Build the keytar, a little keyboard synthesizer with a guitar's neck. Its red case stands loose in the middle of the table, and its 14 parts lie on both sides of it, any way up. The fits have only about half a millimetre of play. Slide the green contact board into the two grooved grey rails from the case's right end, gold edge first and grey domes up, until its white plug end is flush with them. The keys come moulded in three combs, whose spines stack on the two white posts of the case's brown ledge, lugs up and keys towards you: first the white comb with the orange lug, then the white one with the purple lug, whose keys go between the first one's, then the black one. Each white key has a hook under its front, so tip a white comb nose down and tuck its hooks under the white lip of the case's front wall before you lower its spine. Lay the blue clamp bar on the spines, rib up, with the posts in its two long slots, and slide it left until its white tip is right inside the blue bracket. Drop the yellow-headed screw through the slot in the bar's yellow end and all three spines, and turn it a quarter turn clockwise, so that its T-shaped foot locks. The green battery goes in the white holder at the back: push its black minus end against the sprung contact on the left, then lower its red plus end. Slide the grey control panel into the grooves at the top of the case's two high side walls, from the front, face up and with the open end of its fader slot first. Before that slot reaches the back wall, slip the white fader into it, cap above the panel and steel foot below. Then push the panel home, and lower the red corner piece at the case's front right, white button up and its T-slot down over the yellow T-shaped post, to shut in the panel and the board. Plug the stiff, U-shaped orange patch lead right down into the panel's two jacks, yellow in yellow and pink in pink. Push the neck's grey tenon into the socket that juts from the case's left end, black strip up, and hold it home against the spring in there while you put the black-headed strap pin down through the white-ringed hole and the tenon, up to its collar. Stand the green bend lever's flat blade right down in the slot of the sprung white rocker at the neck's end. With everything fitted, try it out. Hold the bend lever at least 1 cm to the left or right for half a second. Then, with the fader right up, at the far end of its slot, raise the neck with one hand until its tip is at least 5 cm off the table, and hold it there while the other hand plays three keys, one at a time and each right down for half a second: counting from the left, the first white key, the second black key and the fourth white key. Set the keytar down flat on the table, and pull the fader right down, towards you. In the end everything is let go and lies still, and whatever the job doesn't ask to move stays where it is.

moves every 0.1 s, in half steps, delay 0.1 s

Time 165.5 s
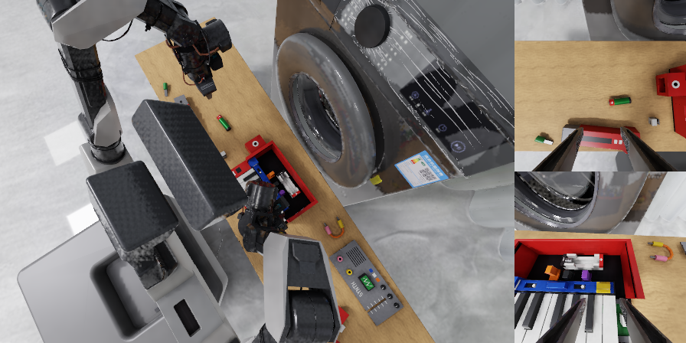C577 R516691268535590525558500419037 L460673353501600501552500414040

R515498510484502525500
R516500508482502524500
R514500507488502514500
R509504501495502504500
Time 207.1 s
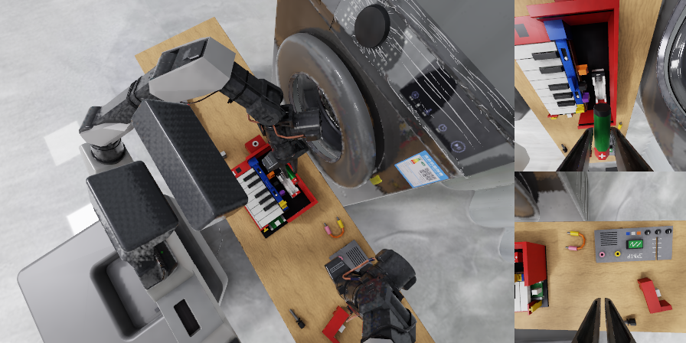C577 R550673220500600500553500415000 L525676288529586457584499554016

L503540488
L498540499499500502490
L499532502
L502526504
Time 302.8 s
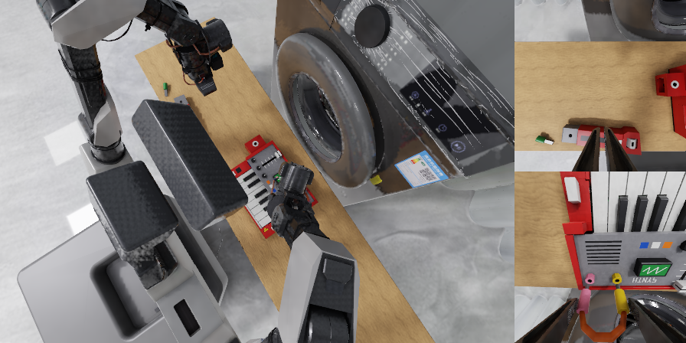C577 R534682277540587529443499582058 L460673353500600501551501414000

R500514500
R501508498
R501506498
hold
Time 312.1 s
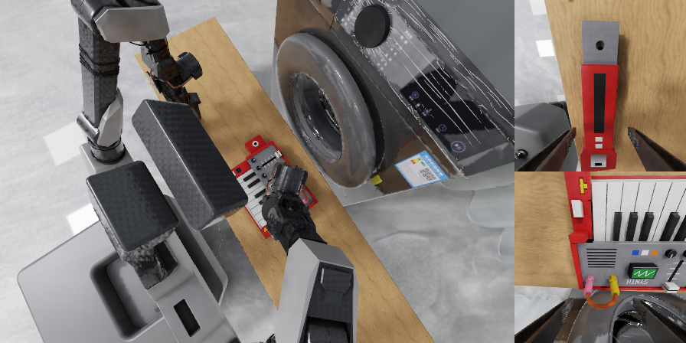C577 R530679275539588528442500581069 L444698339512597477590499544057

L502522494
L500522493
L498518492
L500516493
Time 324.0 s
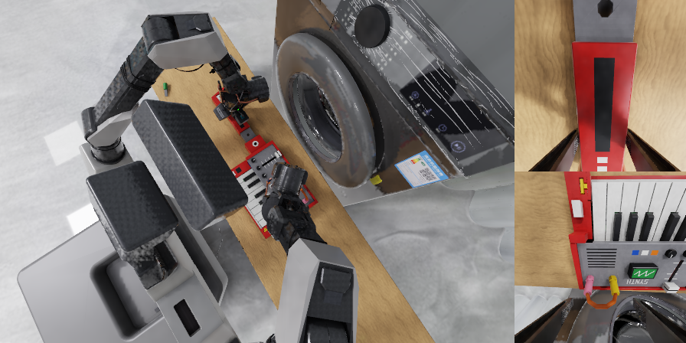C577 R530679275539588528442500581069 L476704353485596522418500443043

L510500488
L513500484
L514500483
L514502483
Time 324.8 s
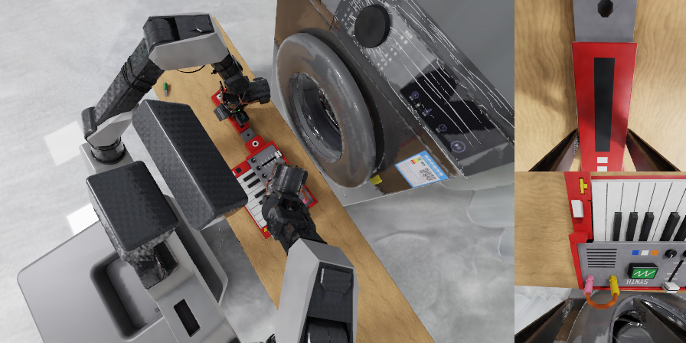C577 R530679275539588528442500581069 L476703353483596523419499442043

L514502483496502495490
L513502484495502497490
L513502484495502497490
L513502484495502497490
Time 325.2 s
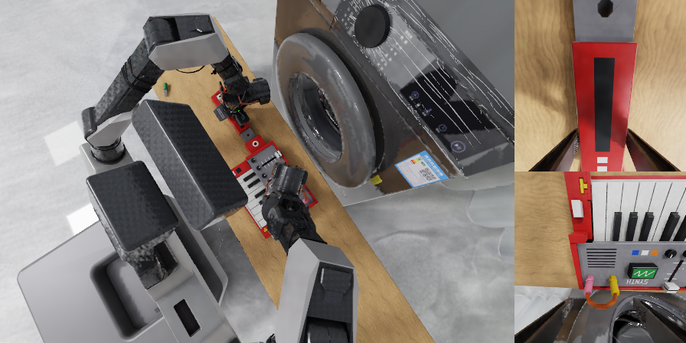C577 R530679275539588528442500581069 L476703353483596524418500442043

L512502486495502497490
L509502487
L508502488
L508502488
L508500488
L508502488
L508502488
L508502488
L508502488
L508502488
L508502488
L502502497
L498502503
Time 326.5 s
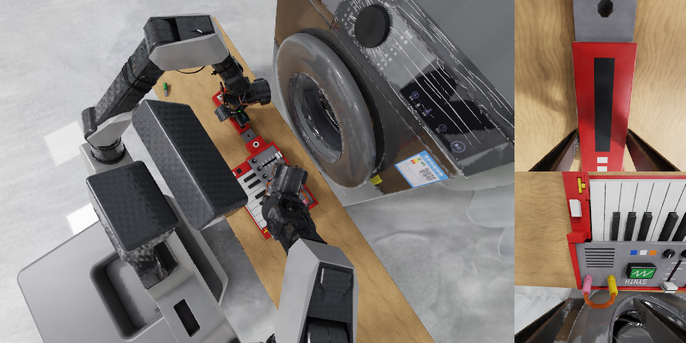C577 R530679275539588528442500581069 L476704353484596523418500443043

L491502511
L487498516
L488496518
L486496522
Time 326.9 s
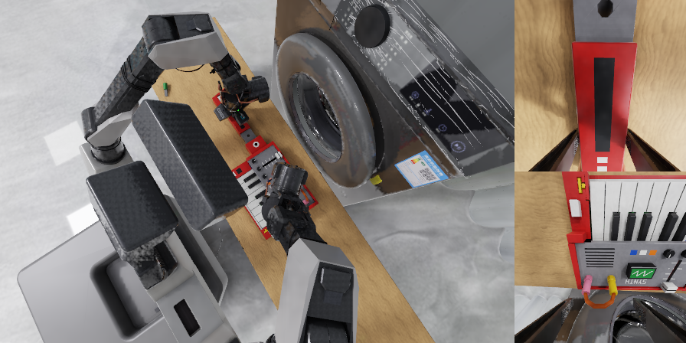C577 R530679275539588528442500581069 L476704353486597520417500444043

L484496525
L481496526
L486496522
L491496513
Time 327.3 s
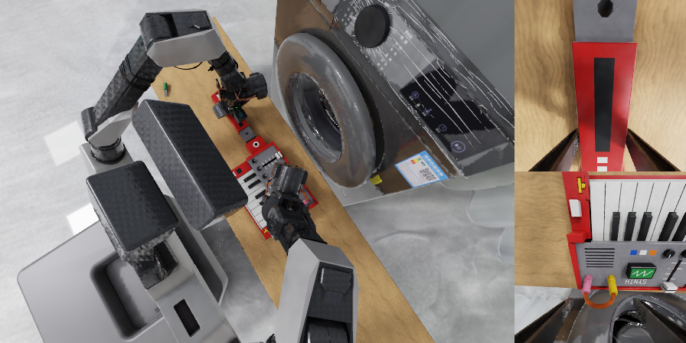C577 R530679275539588528442500581069 L475704355486597520417500444043

L496496507
L494496506
L493498507
L493498510
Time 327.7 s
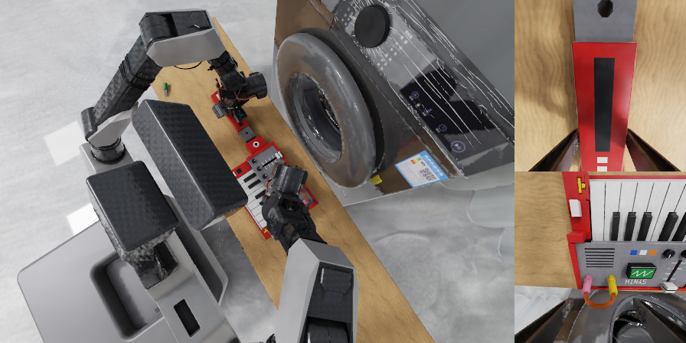C577 R530679275539588528442500581069 L475704355486597520417500444043

L492498509
L492498509
L491498511
L492498509
L494498506
L497498505
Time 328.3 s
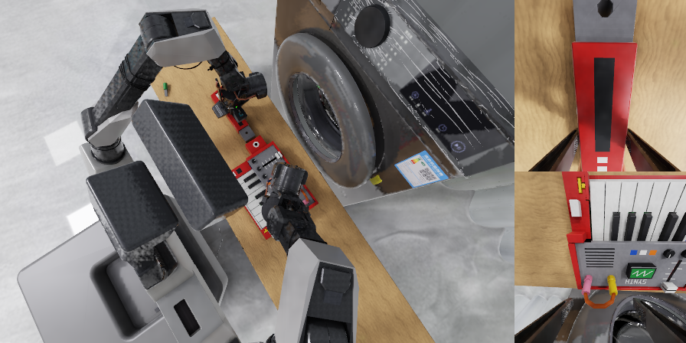C577 R530679275539588528442500581069 L475704355486597521417500444043

hold
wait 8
L502500497
L506500494
L508500491
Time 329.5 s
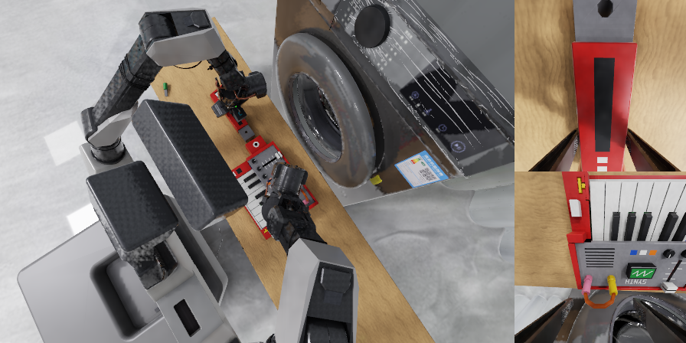C577 R530679275539588528442500581069 L474704356485597521418500443043

L511500490500502500490
L509502489
L508502491
L505502492
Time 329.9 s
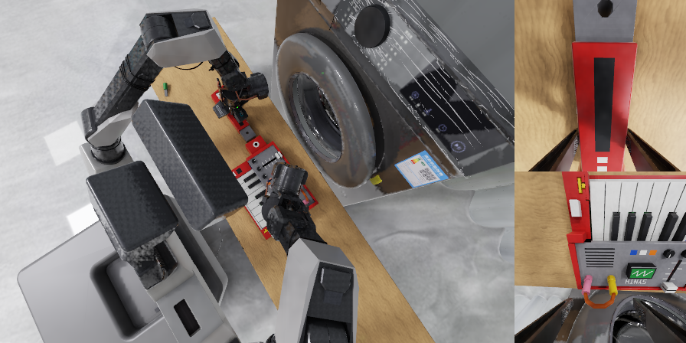C577 R530679275539588528442500581069 L475704355485596521418500443043

L507502490
L505502492
L503502495
L502502497
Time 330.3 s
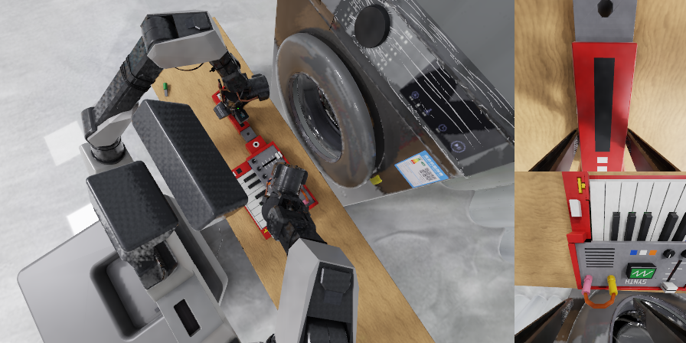C577 R530679275539588528442500581069 L476703354485597521418500443043

L502502497
L502502497
hold
hold
hold
hold
hold
hold
hold
hold
L499500502
L496500502
L496500502
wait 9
L501498498
hold
hold
hold
hold
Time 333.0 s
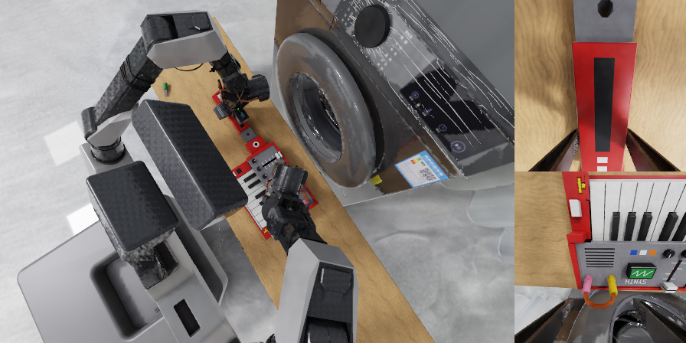C577 R530679275539588528442500581069 L476703354485597521418500443043

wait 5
L501502498
L502502497
L503502495
L503502492
L503502492
L504502493
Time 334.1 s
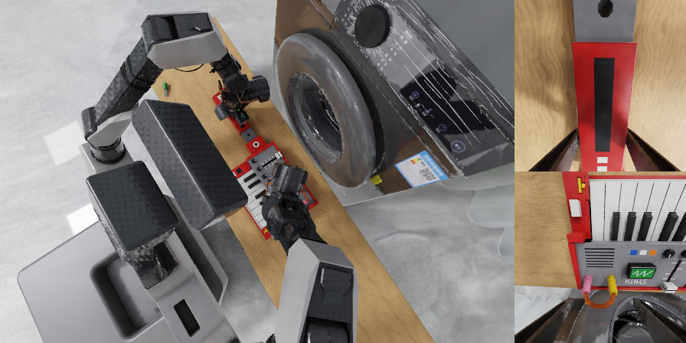C577 R530679275539588528442500581069 L476703353485597521418500443043

L504502493
L506502494
L505502492
L505502492
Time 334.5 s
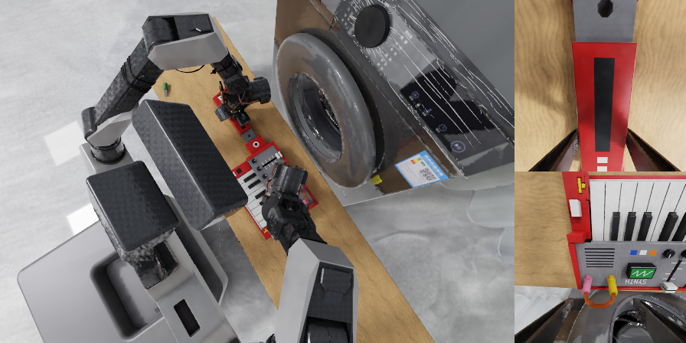C577 R530679275539588528442500581069 L477703352485597521418500443043

L507502490
L508504488
L507504490
L503502495
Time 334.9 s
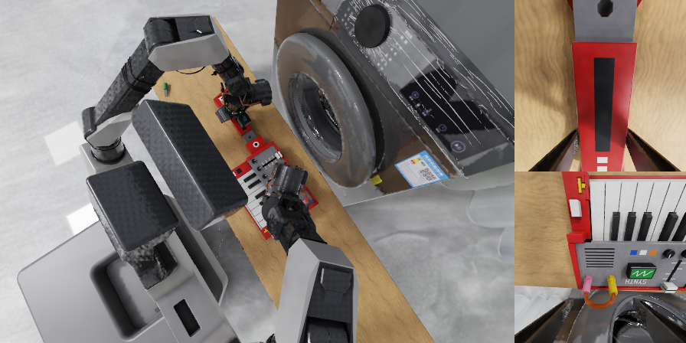C577 R530679275539588528442500581069 L478703351485596522418500443043

hold
L504502498
L503502499
hold
hold
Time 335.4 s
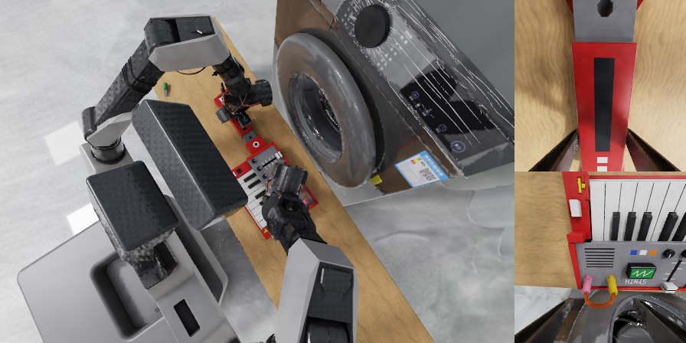C577 R530679275539588528442500581069 L478703350485596522418500443043

L504502493
L508502488
L507502490
L505500492
L507500493
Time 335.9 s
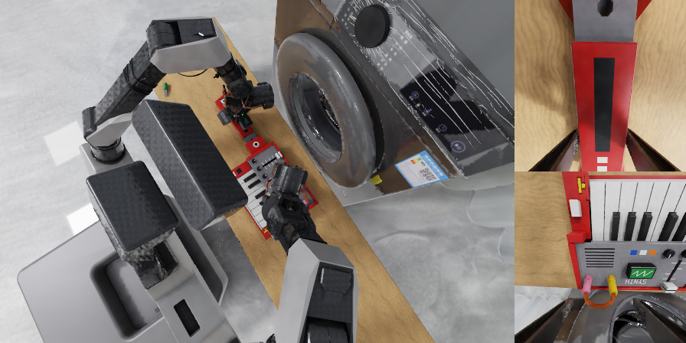C577 R530679275539588528442500581069 L479704349485597521417500444043

L506500494
L507498493
L508498491
L507500493
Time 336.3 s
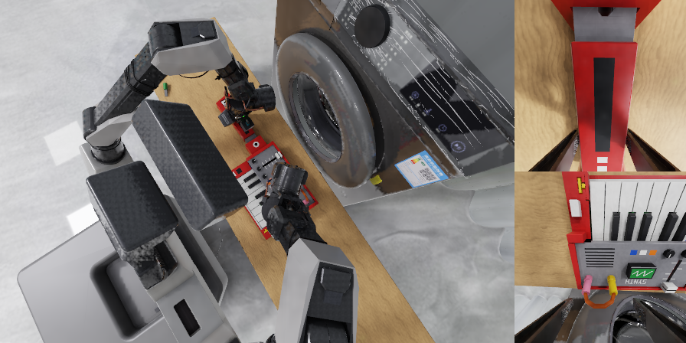C577 R530679275539588528442500581069 L480703347485597521418499443043

L504500498
hold
hold
hold
L500500500500500500514
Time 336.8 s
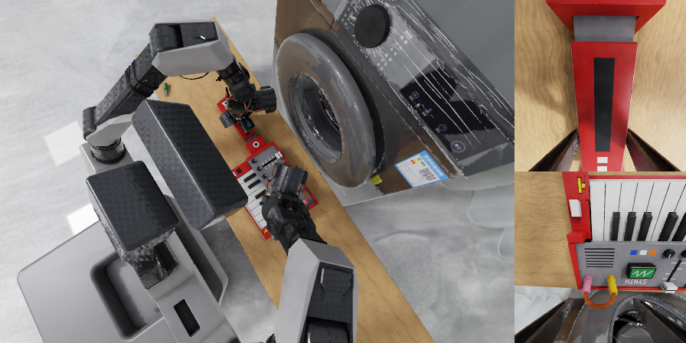C577 R530679275539588528442500581069 L481703347485596521417499444043

L500500500500500500512
L500500500500500500509
hold
hold
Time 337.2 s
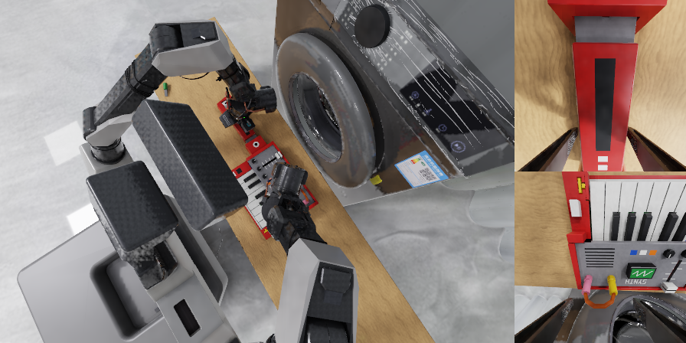C577 R530679275539588528442500581069 L481703347485597521417500444054

hold
L501496498
L501490498
L503482495
L503476495
L508458491
L511444490
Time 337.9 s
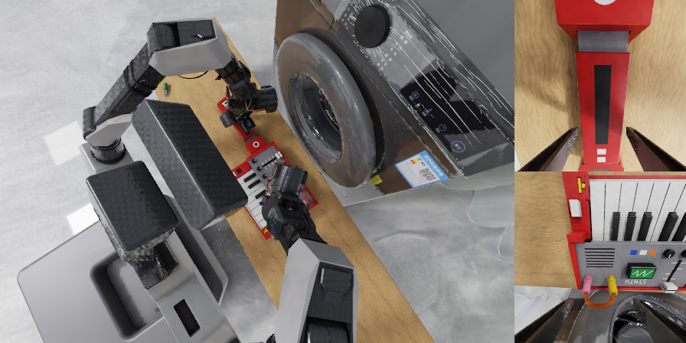C577 R530679275539588528442500581069 L481699345484596521418499443054

L512458493
L507482500
hold
hold
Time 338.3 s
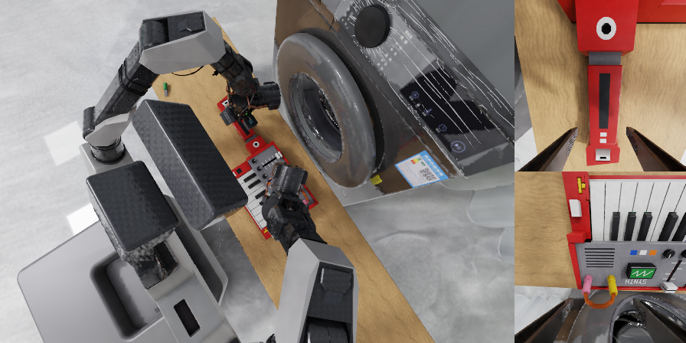C577 R530679275539588528442500581069 L483694344486597521418500443054

hold
L496500499
R500496471502510508500
R498492441503520517500
R505496422503526521500
R512500424503530521500
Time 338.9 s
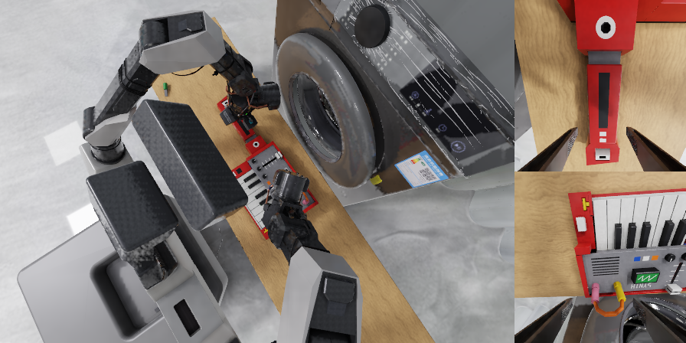C577 R529679267533591526452493587069 L483694344486597521418500443054

R512502448501520513500
R510504449502518516495
R508510436503524521495
R511506447501518513500
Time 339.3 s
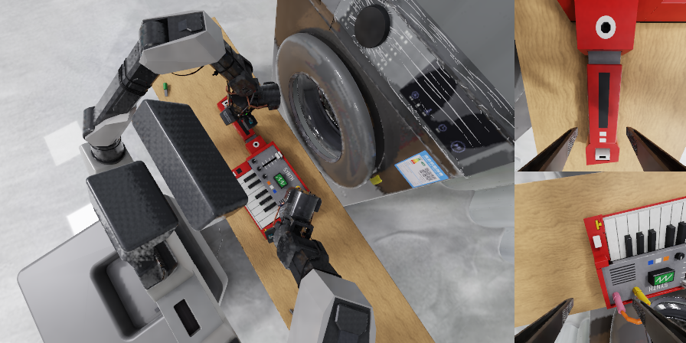C577 R530681255523595522467487593065 L483694344486597521418500443054

R512504448503520514487
R509508439504526519487
R512506448501520513492
R511504450503520514486
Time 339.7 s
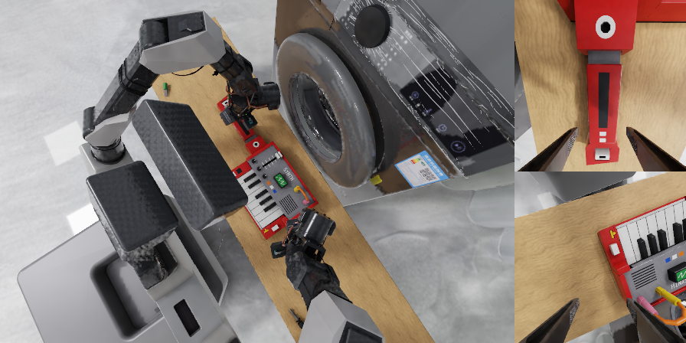C577 R531683246516597520480483596053 L483694344485597521418500443054

R511508440504526519487
R511506447501520513493
R511506447501520513490
R509508439504526519491
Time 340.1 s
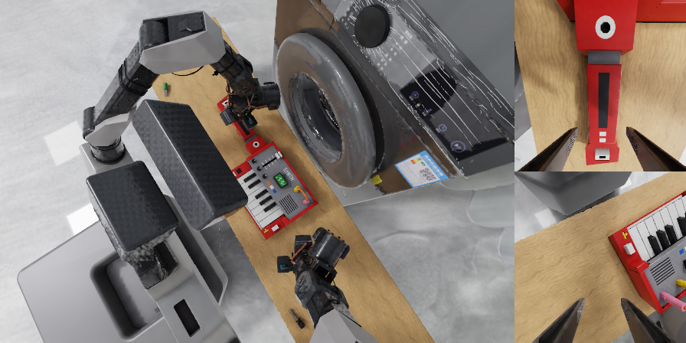C577 R532684236508598521495480598039 L483694344485597521418500443054

R511508447501522513495
R512506448501522513500
R509510439503526521500
R511508447498520513500
